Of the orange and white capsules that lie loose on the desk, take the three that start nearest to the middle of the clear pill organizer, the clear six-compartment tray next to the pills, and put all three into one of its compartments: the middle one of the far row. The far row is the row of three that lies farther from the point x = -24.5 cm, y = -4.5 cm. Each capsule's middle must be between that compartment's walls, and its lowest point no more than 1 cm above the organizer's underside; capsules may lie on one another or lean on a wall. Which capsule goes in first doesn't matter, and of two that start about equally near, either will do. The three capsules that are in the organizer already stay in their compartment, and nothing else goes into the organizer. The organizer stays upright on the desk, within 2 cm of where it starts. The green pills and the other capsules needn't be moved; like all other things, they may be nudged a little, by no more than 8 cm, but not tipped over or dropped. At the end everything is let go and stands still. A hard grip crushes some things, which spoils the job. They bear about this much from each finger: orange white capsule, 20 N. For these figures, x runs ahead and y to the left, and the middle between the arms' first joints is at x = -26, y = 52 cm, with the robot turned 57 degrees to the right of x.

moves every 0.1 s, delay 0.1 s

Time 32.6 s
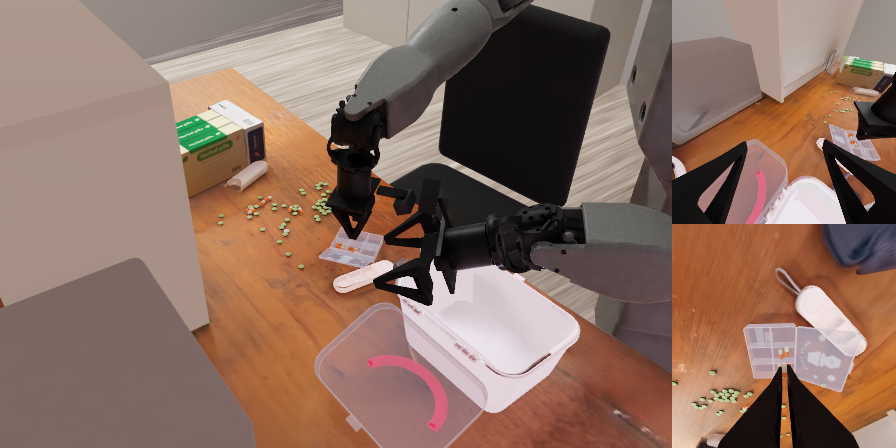C538 R508683476500600499467499406005e581601553 L516649422409537520522501598090e673637392

R502508500
R500505500
R499504499
R498503499
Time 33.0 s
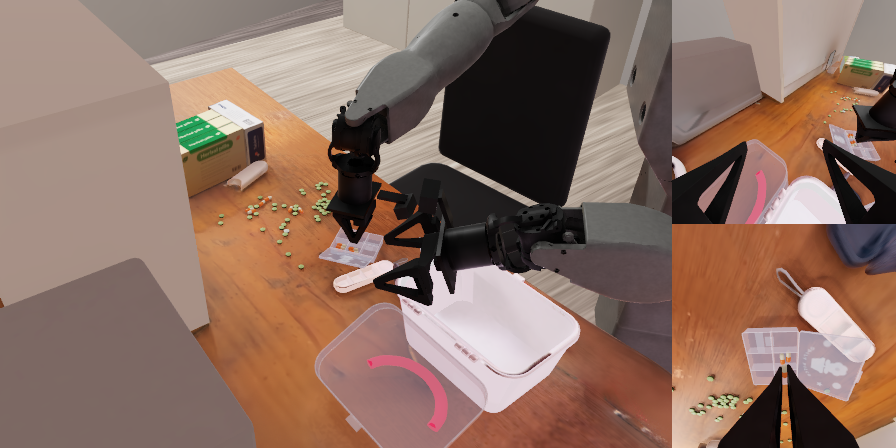C538 R509685477500600500466500406005e581603552 L516649422409537520522501598090e673637392

R499502499
hold
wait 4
R501503500
R502505499
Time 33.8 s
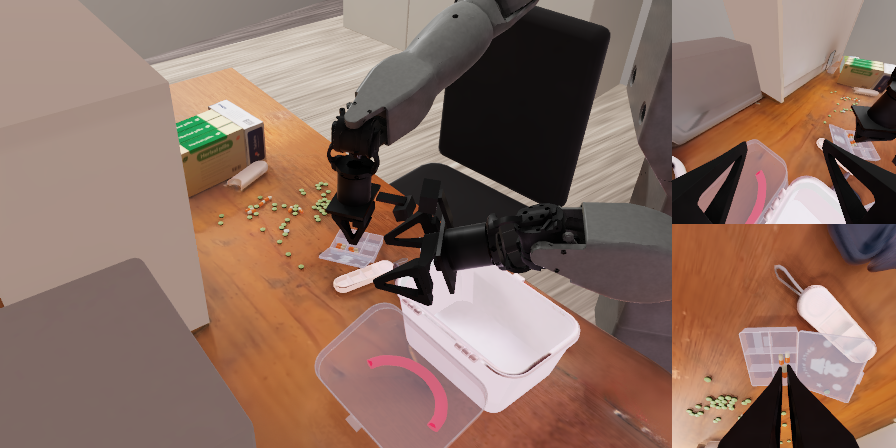C538 R508686476500600500467500406005e581603552 L516649422409537520522501598090e673637392

R503505499
R502505499
R500506500
R499505500
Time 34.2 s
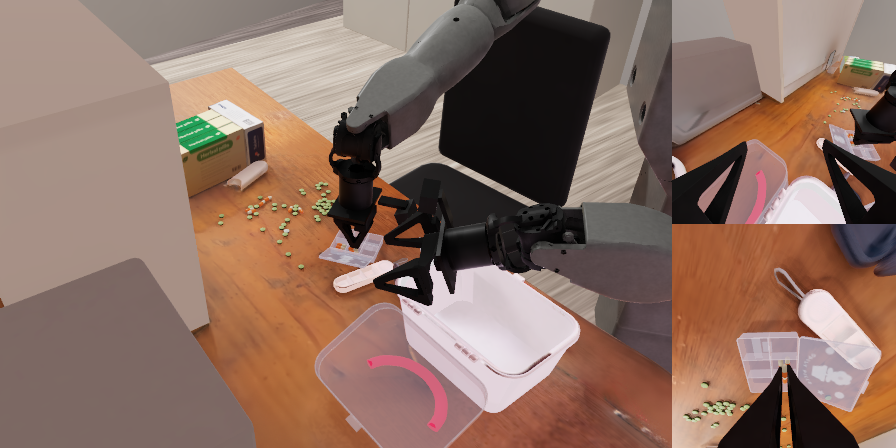C538 R509688476500600500467500406005e582604551 L516649422409537520522501598090e673637392

R500505500
R501502499500500500507
R500501499500500500507
R500500500500500500505
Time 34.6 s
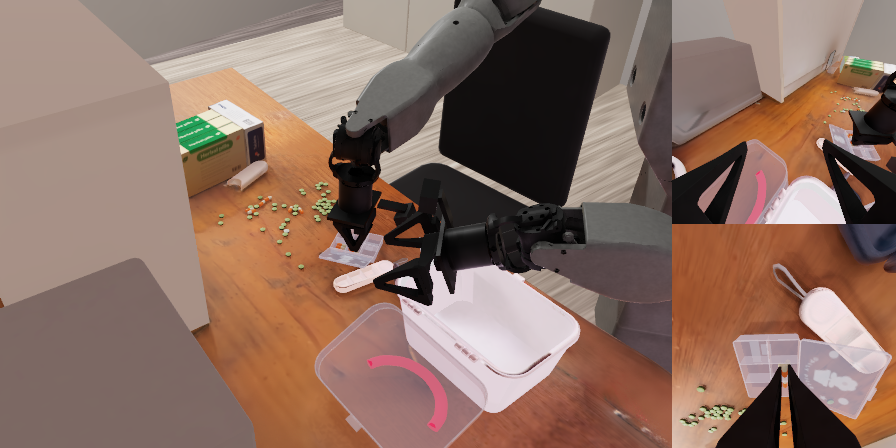C538 R509689476500600500467500406009e582604551 L516649422409537520522501598090e673637392

hold
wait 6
R499492502
R498484503
R500472504
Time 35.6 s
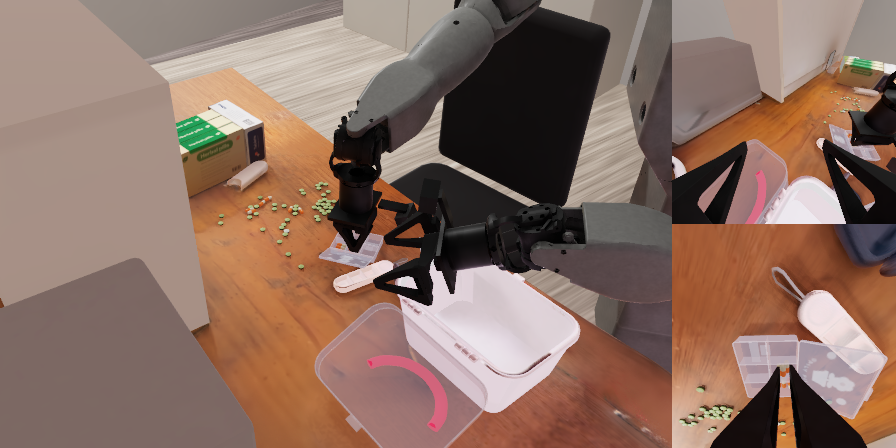C538 R510689476500600500467500405011e582604552 L516649422409537520522501598090e673637392

R499463508
R501461513
R506466517
R509477518
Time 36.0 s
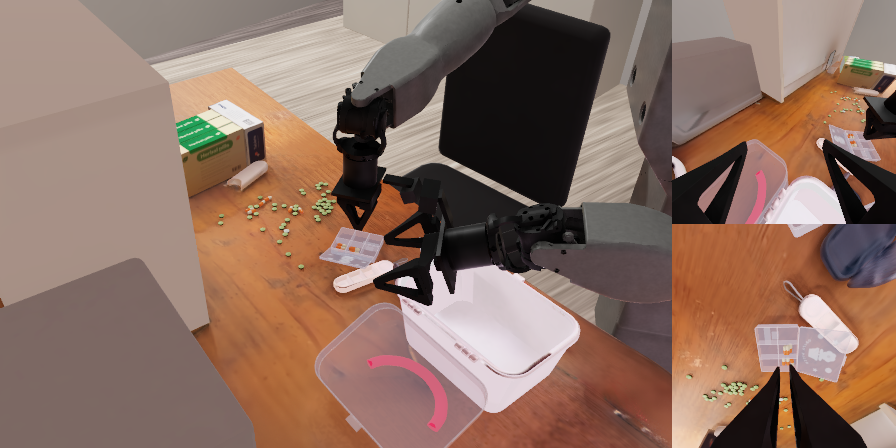C538 R511676478500600499468500405011e582600557 L516649422409537520522501598090e673637392

R508484517
R505491510
R502496504
hold
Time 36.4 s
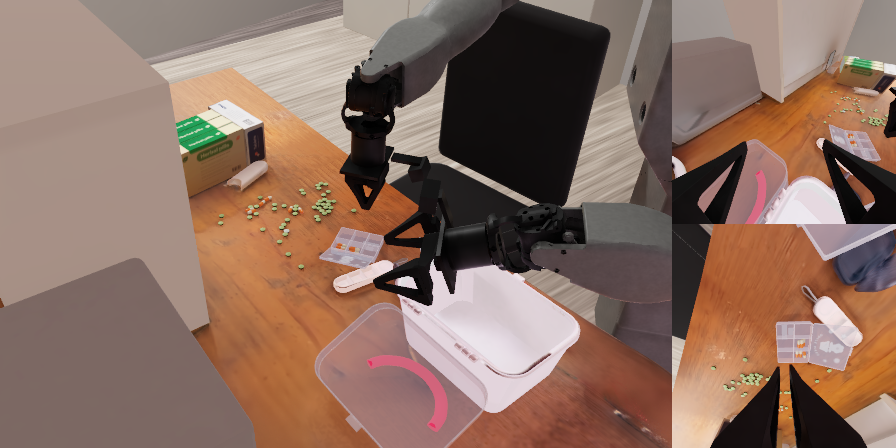C538 R514671484500600500468500405011e585597564 L516649422409537520522501598090e673637392

hold
R499498499
R499498499
hold
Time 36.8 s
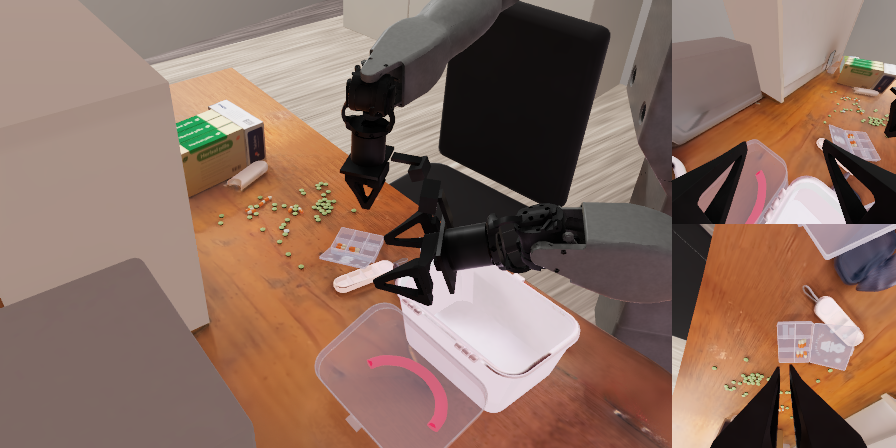C538 R514671484500600500467500405011e585597564 L516649422409537520522501598090e673637392

hold
hold
hold
hold
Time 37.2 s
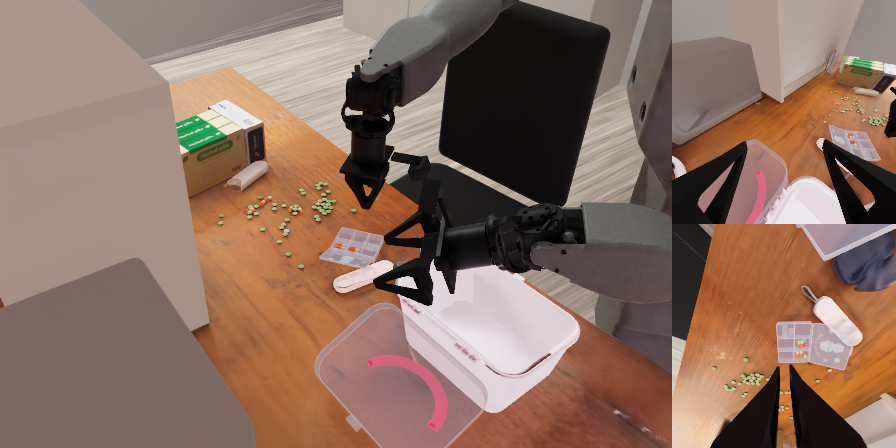C538 R514671484500600500467500406011e585597564 L516649422409537520522501598090e673637392

hold
hold
hold
hold
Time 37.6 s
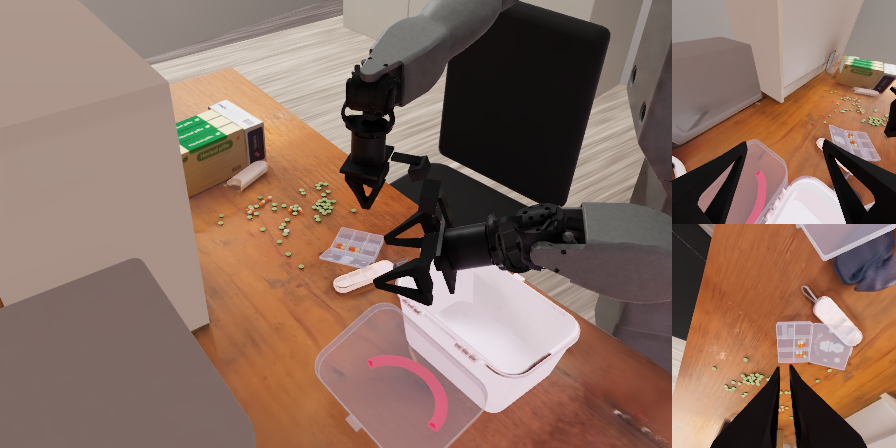C538 R514671483500600500467500406011e585597564 L516649422409537520522501598090e673637392

done
